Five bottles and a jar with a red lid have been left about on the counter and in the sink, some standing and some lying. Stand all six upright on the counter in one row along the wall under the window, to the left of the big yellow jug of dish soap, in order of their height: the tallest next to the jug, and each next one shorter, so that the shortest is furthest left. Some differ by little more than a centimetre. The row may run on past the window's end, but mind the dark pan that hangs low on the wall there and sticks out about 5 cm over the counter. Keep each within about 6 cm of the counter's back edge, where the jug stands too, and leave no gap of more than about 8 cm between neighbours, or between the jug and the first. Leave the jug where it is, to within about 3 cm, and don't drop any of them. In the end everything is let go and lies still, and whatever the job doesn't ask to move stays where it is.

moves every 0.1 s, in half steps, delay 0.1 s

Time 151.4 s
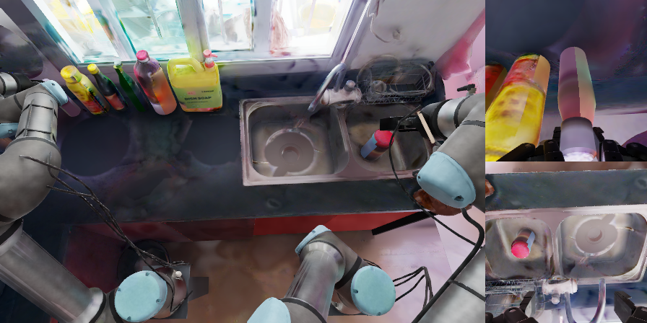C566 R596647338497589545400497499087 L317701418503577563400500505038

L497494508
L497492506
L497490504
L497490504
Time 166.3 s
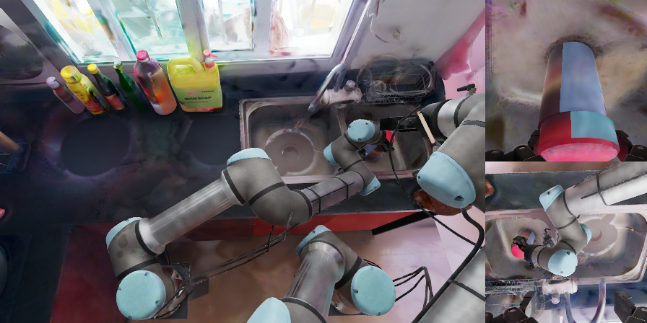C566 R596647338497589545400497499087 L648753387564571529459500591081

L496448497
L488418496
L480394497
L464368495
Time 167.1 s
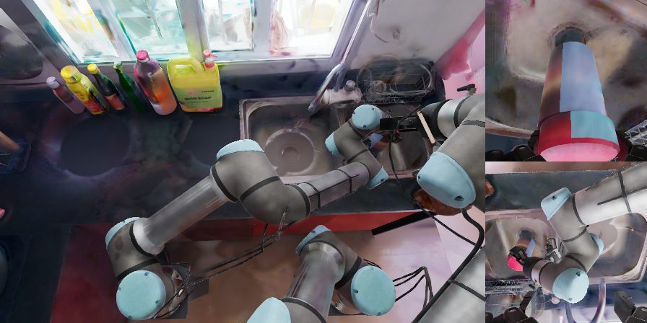C566 R596647338497589545400497499087 L642726386565570529458500591081

L381346481498492500490
L362360478498488500490
L350372477498488500490
L334394472498484500490
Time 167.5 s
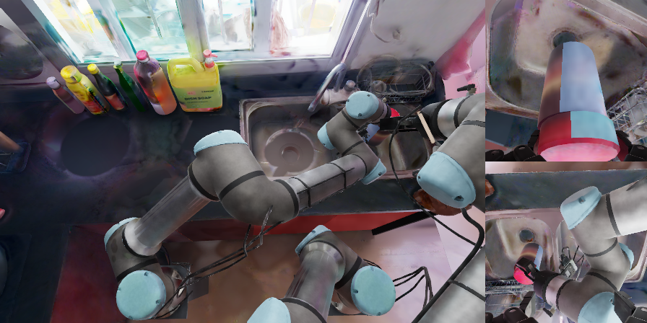C566 R596647338497589545400497499087 L628707384564570531455501589081

L324412471500482500490
L315436468500480500490
L309454467500478500490
L303472466500476502490
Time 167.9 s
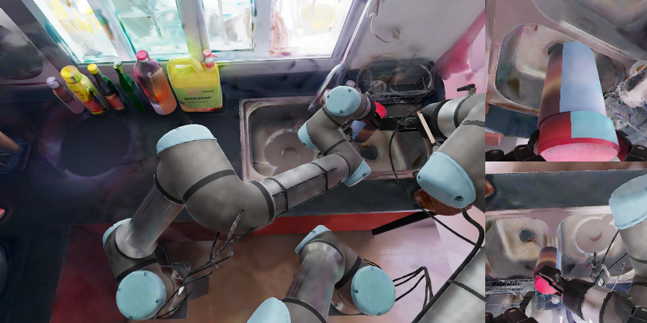C566 R596647338497589545400497499087 L607696380562570536449501586081

L299486465500474502490
L297500467500472502490
L296508469500472502490
L294514473500472500490
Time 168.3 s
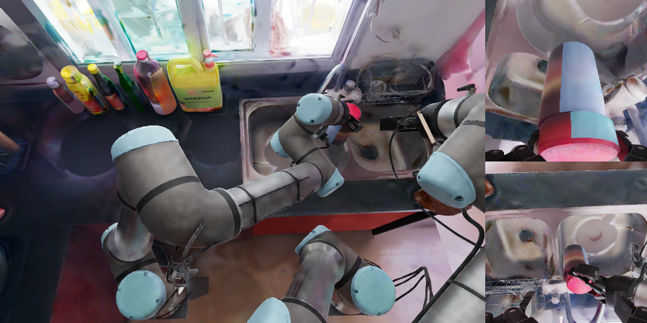C566 R596647338497589545400497499087 L583694376557570542440501580081

L293518477500470500490
L292520483500470500490
L292520487500470500490
L291518495500472500490
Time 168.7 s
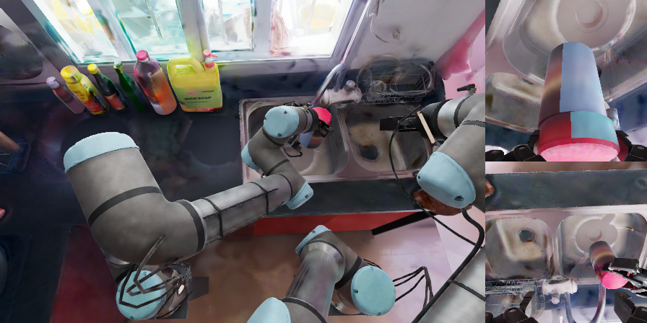C566 R596647338497589545400497499087 L558696374552570549430501572081

L292516499502472500490
L291514505502472500490
L291510509502472500490
L290508513502474500490
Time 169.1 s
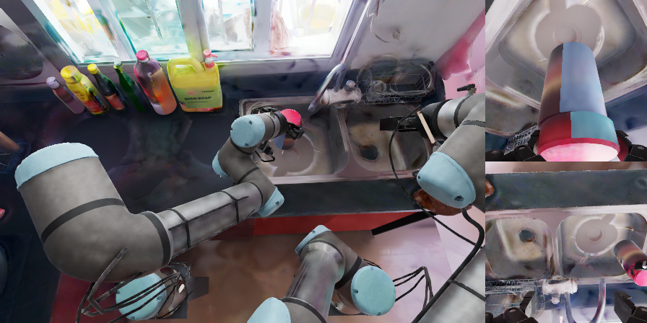C566 R596647338497589545400497499087 L533697374546570555423501563081

L292506515502474500490
L292504517502476500490
L293504519500476500490
L293502519500476500490
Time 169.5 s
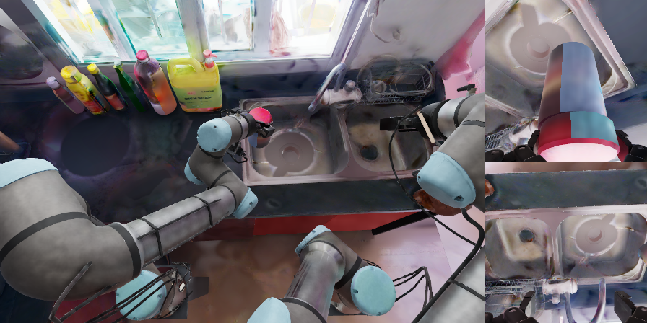C566 R596647338497589545400497499087 L509697376540569561416500555081

L293502521500478500490
L293502519500478502490
L293502519498480502490
L294504517498480502490
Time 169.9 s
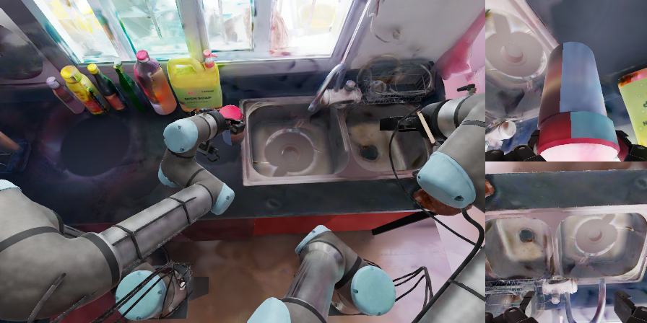C566 R596647338497589545400497499087 L484696379534569564412500547081

L294504517497480504490
L294506515497480504490
L296506514495482503490
L296508514495482503490
